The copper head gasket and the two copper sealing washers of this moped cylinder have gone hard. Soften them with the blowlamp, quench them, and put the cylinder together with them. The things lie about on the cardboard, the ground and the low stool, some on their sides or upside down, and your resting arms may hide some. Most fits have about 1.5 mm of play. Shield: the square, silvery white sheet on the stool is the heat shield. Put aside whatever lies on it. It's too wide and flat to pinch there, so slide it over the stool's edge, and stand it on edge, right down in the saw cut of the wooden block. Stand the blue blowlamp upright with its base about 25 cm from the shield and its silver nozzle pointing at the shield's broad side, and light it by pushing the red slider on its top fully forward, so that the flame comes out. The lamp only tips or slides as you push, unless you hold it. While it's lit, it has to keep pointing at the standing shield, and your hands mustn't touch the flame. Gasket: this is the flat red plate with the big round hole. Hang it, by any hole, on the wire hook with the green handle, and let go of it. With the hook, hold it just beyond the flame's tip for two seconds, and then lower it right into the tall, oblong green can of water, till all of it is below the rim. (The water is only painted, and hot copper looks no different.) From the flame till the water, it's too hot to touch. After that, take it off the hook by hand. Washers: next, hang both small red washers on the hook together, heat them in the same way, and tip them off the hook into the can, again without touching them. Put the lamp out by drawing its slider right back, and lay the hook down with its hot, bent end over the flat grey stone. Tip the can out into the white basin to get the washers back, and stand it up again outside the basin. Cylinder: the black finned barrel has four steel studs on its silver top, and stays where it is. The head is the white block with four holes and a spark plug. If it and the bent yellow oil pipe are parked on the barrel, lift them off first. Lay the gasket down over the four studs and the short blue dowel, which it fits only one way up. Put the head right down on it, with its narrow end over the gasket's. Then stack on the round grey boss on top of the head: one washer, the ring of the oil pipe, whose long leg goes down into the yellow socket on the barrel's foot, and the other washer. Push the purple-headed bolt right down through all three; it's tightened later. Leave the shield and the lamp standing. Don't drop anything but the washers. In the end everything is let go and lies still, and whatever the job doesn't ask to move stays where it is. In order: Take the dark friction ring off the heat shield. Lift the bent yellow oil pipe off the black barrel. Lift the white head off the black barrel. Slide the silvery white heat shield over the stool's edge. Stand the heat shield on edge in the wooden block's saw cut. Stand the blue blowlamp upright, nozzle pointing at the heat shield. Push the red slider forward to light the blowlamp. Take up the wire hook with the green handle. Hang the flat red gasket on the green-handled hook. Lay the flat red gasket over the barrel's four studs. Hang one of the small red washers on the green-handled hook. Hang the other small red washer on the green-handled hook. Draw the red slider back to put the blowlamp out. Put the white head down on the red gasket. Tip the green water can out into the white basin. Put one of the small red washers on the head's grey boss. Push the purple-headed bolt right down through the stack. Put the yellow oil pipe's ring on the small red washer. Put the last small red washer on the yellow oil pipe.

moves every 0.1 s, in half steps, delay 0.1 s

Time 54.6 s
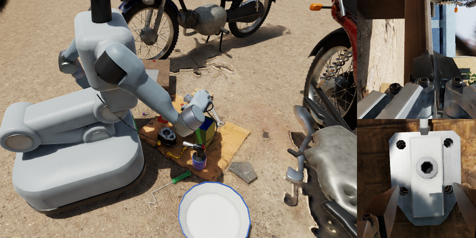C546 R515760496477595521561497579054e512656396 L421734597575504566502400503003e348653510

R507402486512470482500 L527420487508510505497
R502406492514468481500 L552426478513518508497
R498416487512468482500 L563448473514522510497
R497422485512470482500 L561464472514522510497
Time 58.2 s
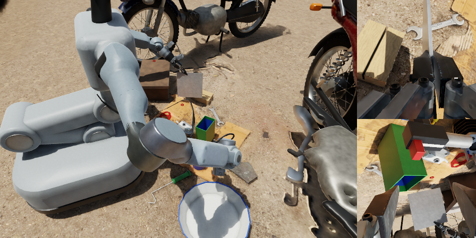C546 R538716415489566575401490494054e488605327 L521720577570564468476478405003e390638576

R504572476506476487500 L552494514524522504497
R505560478504482488500 L544492512520520501497
R503548483505484490500e511544517 L534494509516516502497
R501530490502492496500e501532509 L523494506508508502497
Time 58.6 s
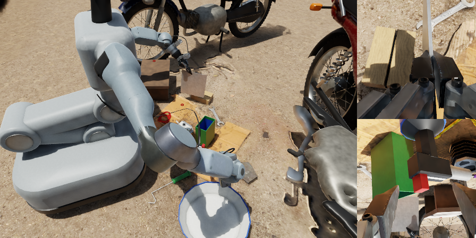C546 R537728411482563575403500477054e494613331 L528721580562572469464491407003e400639578

R506522494502496496500 L520492501507506500497
R506522494503492493500 L518496502509508499497
R502524496504492495500 L520494501507508500497
R502520496502494496500 L519494500506508501497
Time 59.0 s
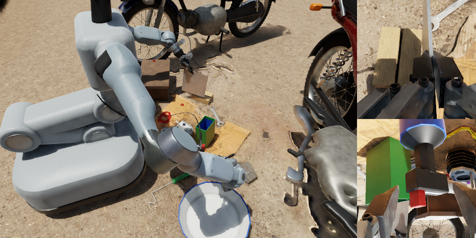C546 R538732411481562576404504472054e495618333 L530722581559575470460496409003e405639579

R501518494501494497500 L517492501506506498497
R501516494501494497500 L517492501506506498497
R499518496502494496500 L514494500506506501497
R499518496502496496500e494526506 L516492499504506499497
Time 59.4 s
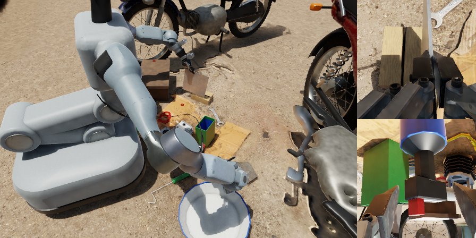C546 R539735410479561576406507468054e496621335 L532722582557577471456499410003e408639579

R499514496e489522502 L513492498
R503504501 L511494498
L507494496
L507492496
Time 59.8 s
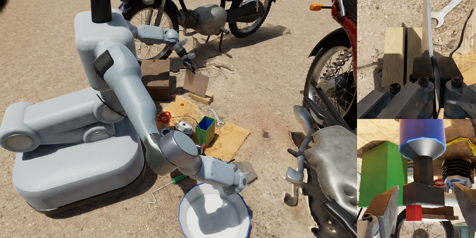C546 R538736409479561576406508467054e495623335 L533722582557577471455500411003e409639579

L507492496
L507492496
L507492496
L507492496
L505492497
L503494498
hold
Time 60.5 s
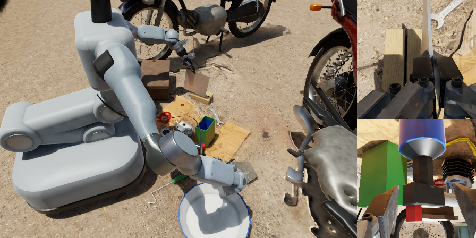C546 R538737409479561576406508467054e495623335 L534721582557577471455500411003e410639579

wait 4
L525500502502502499497
L550502503503502498497
L540500503
L531500504
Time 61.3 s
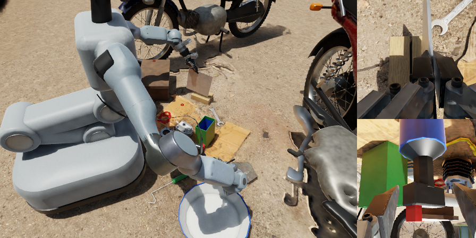C546 R538737409479561576406508467054e495623335 L540721582558576471453502412003e415641578

L530504506503500501497
L536502500
L528502503502500499497
L518508505
